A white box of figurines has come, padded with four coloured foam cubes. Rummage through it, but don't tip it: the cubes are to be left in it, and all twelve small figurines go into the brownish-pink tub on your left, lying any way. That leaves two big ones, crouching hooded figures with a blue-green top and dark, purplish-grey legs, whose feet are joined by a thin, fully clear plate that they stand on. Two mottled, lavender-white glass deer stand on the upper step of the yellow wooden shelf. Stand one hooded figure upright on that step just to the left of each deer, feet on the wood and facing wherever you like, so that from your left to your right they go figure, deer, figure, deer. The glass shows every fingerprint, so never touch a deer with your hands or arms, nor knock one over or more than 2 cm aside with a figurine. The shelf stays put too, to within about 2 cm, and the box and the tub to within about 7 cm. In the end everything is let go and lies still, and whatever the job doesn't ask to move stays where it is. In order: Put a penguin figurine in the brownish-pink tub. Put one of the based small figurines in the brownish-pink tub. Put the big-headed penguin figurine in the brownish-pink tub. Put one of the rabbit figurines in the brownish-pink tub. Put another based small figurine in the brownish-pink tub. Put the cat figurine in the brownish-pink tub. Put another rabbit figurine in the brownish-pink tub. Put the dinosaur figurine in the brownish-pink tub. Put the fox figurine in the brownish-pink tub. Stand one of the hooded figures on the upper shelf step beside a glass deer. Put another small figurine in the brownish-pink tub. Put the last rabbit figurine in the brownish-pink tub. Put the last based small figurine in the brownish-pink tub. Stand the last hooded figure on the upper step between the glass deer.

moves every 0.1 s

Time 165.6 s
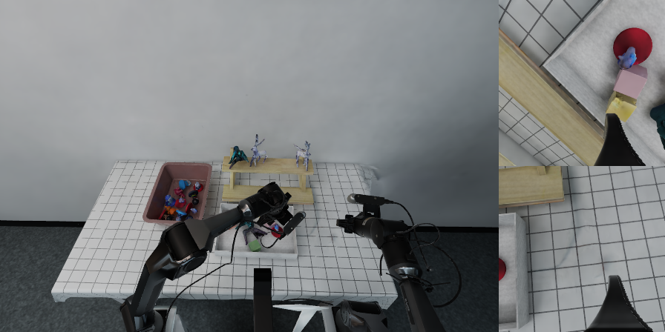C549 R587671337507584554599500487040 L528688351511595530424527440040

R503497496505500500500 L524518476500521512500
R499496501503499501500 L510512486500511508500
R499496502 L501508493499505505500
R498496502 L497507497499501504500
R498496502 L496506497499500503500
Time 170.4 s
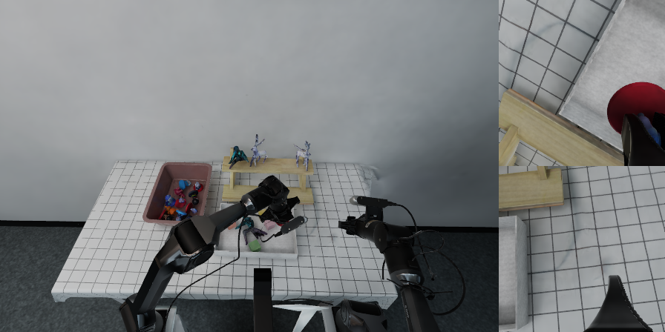C549 R587670336506582556599501487040 L532689350520597515411524461013

L498492496
L499497496
L499499496
L499499496
L500500497
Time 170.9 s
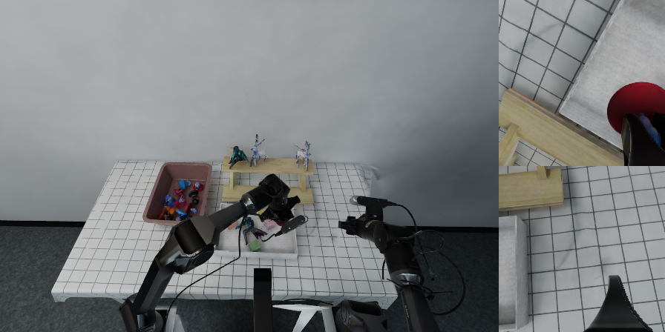C549 R587670336506582556599501487040 L532688350519597514411523460013

hold
hold
hold
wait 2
L493498507501497499490
L486497514500494499490
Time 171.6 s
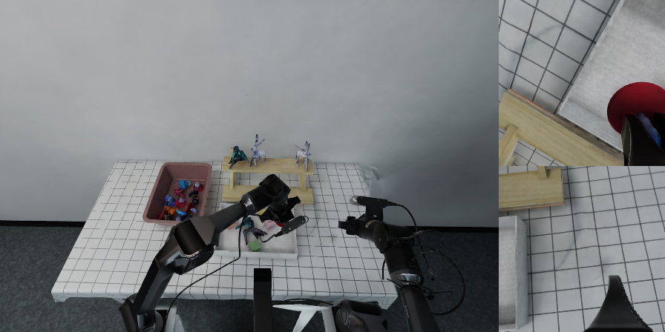C549 R587670336506582556599501487040 L532688349519597514411523460013

L468495528499486499490
L454493540498479499490
L439493547498473498490
L431493549497470498490
L426495545497469498490
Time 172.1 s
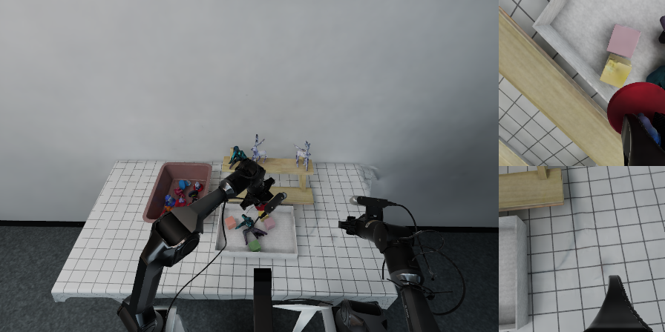C549 R587670336506582556599501487040 L510684365515597517429523433013

L424497542497468498490
L422500535496468498490
L421502531496468498490
L418505525496468498490
L417507521495467498490
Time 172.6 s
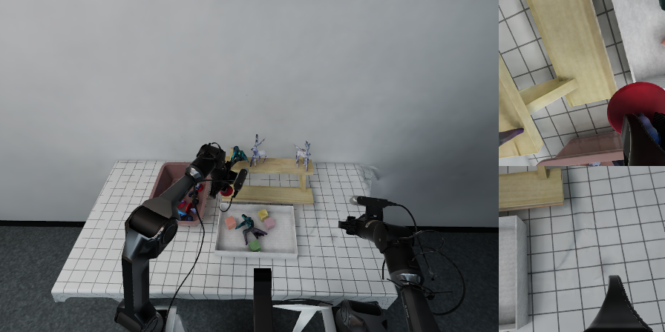C549 R587670336506582556599501487040 L477683378507598517466519408013

L417507514495467498490
L416507509495466498490
L418510502495467498490
L421512497494467498490
L441524495492475499490
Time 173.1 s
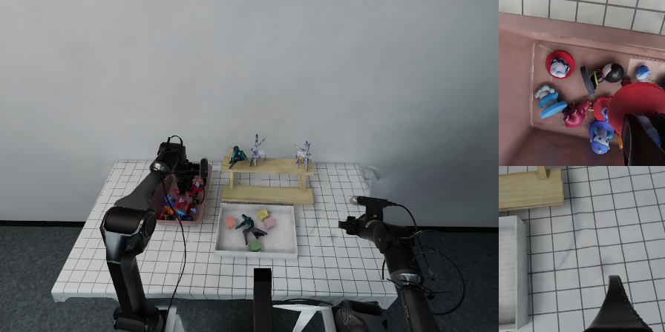C549 R587670336506582556599501487040 L442686380500599512512512401013

L460534495491482499490
L481543496490491499490
L494550498489496500490
L499545500493499499490
L500537500496499499490
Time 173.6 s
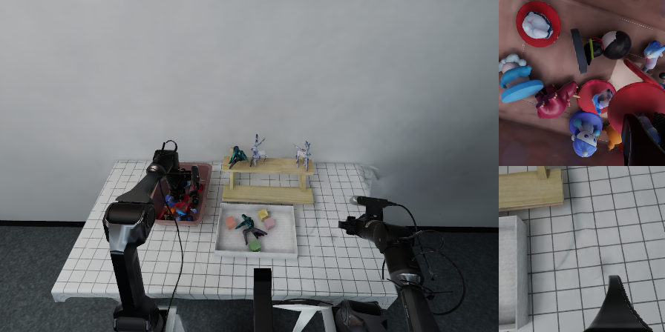C549 R587670336506582556599501487040 L435700378499600500523500403013

L500523501
L500514501
L500510500
L500508500
L500508499
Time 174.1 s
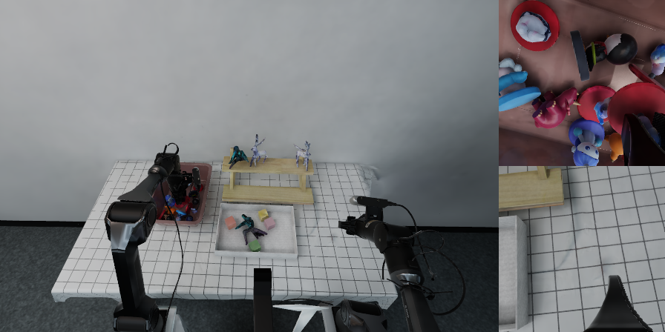C549 R587670336506582556599501487040 L435703378499600500523500403013

L500507499
L500505500
L500502500
L500500500500500500515
L500500500500500500515
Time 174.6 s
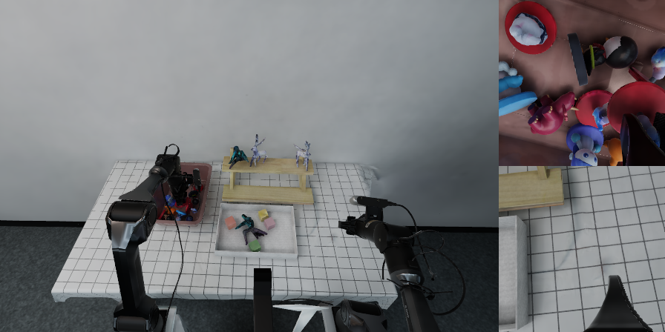C549 R587670336506582556599501487040 L436705378500600499523499403021

L500500500500500500511
hold
hold
hold
hold
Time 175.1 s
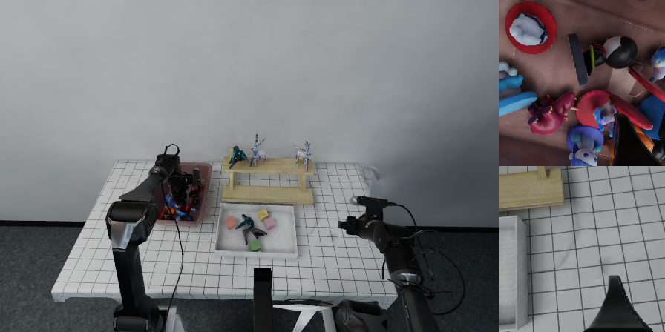C549 R587670336506582556599501487040 L436705378500600499523499403027

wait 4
L500491500
L500482500
L500464501505500500500
L500449501509500500500
L510446499511496498500
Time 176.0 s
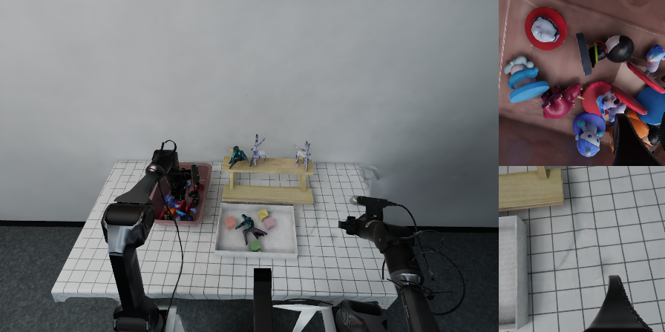C549 R587670336506582556599501487040 L436695379500600506524505403027

L520451498511491497500
L542464492507481493510
L563475487503473490510
L575484481499468488512
L578489477496465487508
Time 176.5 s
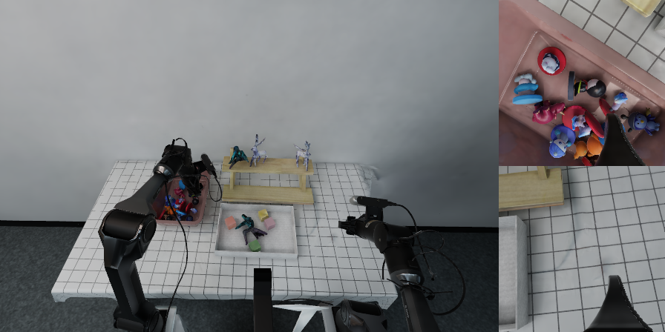C549 R587670336506582556599501487040 L456684376506599514552509415041

L576490471495464487511
L574489467494463487508
L571488462493464488510
L569489459491464488507
L559499462491469490509
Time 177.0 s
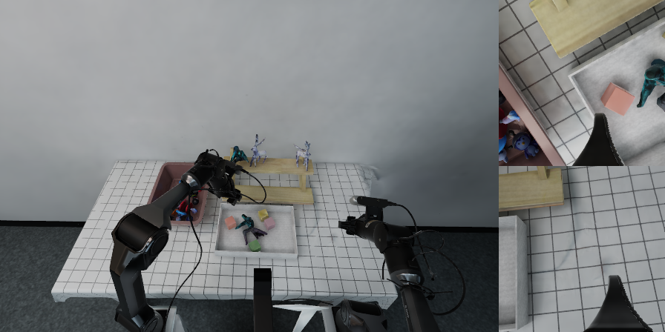C549 R587670336506582556599501487040 L486682363514598511587493450058

L550508467492473492506
L532514480495483495500
L520518492498490497500
L509514499500496498500
L504508501
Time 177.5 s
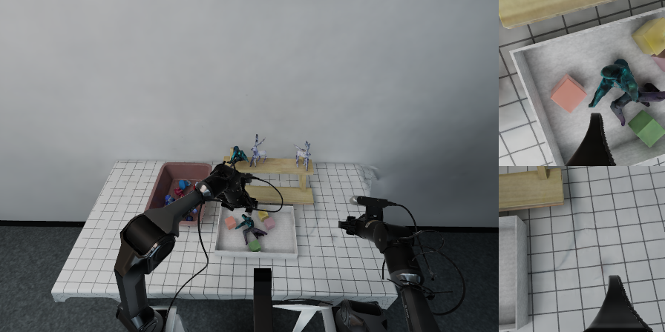C549 R587670336506582556599501487040 L497687356517598509594486468062

L502502501
L502500501
hold
hold
hold
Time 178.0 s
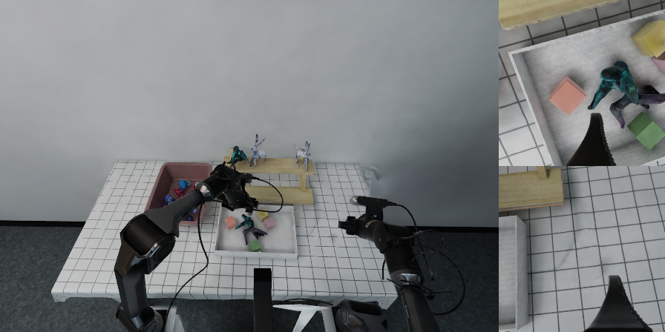C549 R587670336506582556599501487040 L497687356518598509594486469062

hold
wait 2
L501508502497500498500
L502517504494501496500
L503531508491501492500
L503541513490500489500
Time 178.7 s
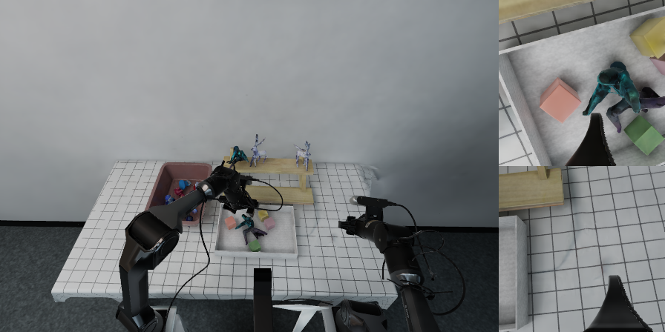C549 R587670336506582556599501487040 L499694357524597502593478470062

L506543511493500491500
L508541507496500495500
L508532503
L508524502
L507518501
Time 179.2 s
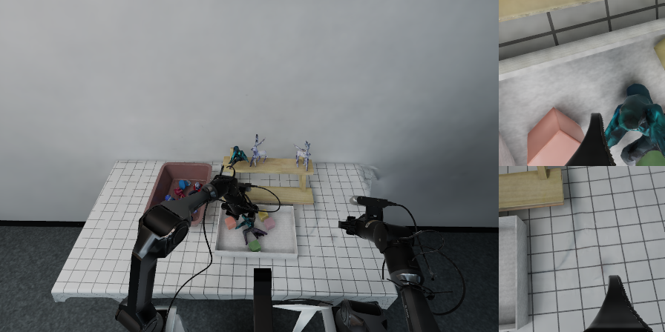C549 R587670336506582556599501487040 L501709360529596498592471474062

L507515500
L504510499
L502505499
L501501500500501499460
L500500500500501499460
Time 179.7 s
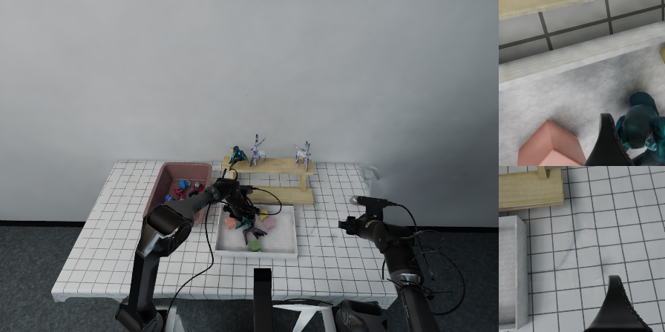C549 R587670336506582556599501487040 L503712359530595498592471473043

L500500500500501500460
L499500500500501500463
L499500500500501500463
L499500500500501500463
L499493500
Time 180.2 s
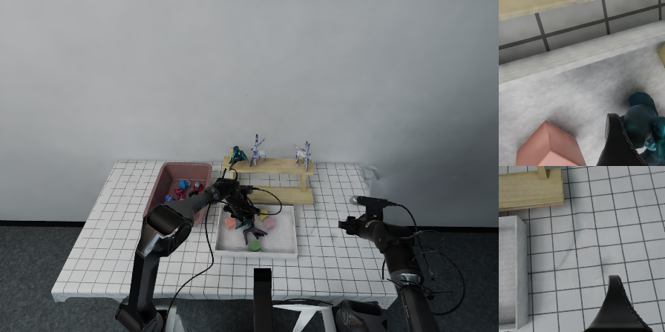C549 R587670336506582556599501487040 L503712359530595498592470473038

L499485500
L499476499
L499467500
L498459500
L499454501
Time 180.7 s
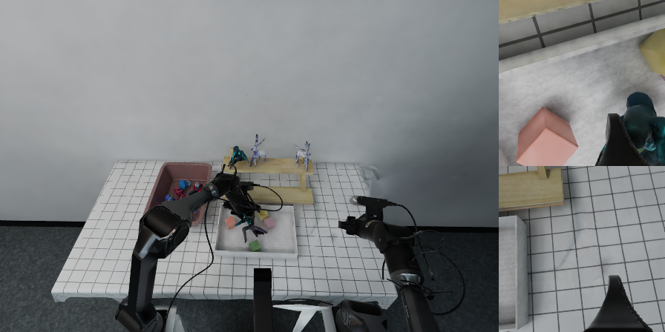C549 R587670336506582556599501487040 L503704359530595497591470472037

L499457501
L498463500
L498475500
L498484500
L499489501
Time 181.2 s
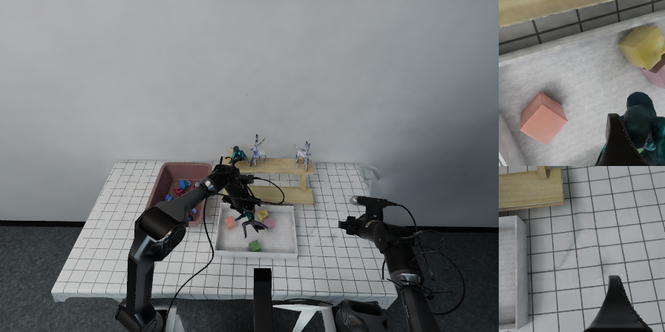C549 R587670336506582556599501487040 L503696359530595496591470472037

L499490501
L499490501
L499490501
L499491501
L500494501
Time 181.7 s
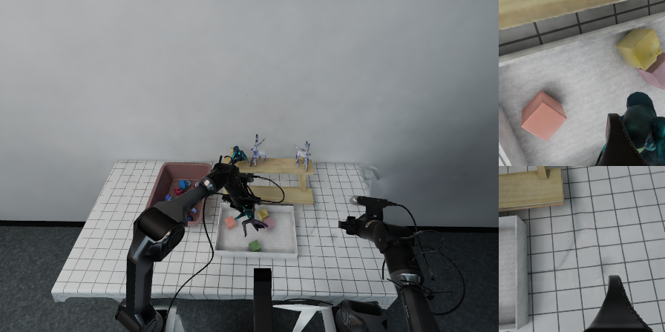C549 R587670336506582556599501487040 L503693360530595498591470472037

L500497500
hold
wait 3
L509499503504503497490
L519498506507505494490
L539492511515511487490
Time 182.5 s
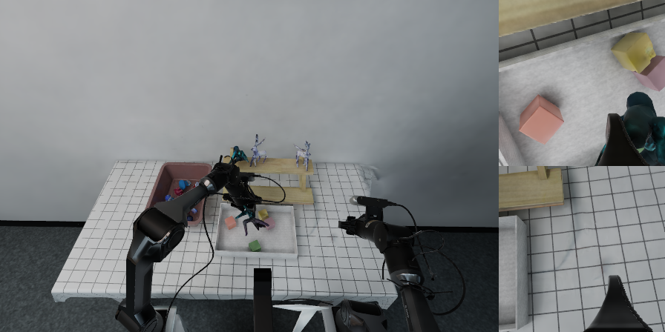C549 R587670336506582556599501487040 L505692361532595500590469468037

L558487516522515481490
L572478521530516477490
L579472523535516475490
L576466525540513476490
L570462526543509478490
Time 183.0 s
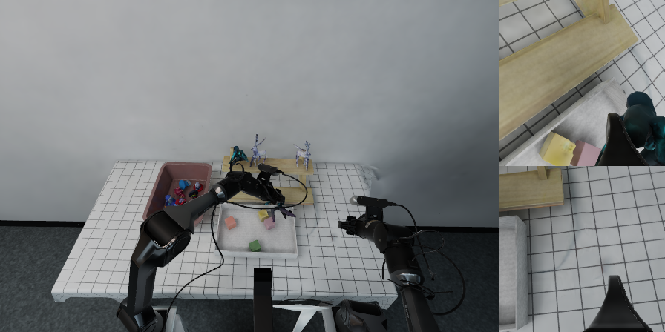C549 R587670336506582556599501487040 L533681369563573528568467435037

L558457527546502483490
L548454528547496486490
L530454527547489492490
L516456527547483497490
L496463523543475505490
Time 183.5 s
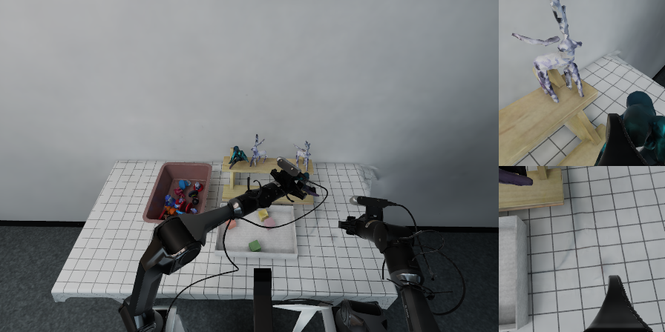C549 R587670336506582556599501487040 L551662379568531566569504427037

L481470518539469511490
L467482512531466518490
L459491506525465521490
L461502511517470521490
L466508516511474518490
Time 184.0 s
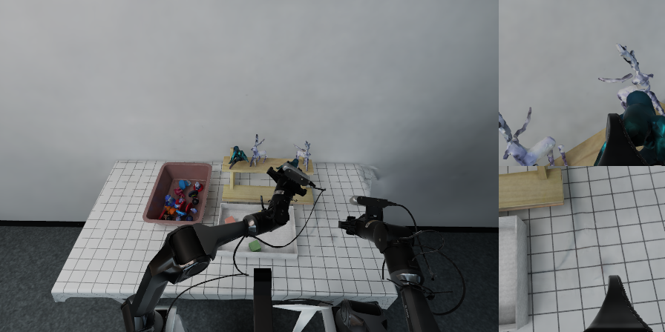C549 R587670336506582556599501487040 L540654383531510595584544468037

L479511523505484512490
L488509526503490507490
L494506518502495503490
L495504511501497502490
L496503505
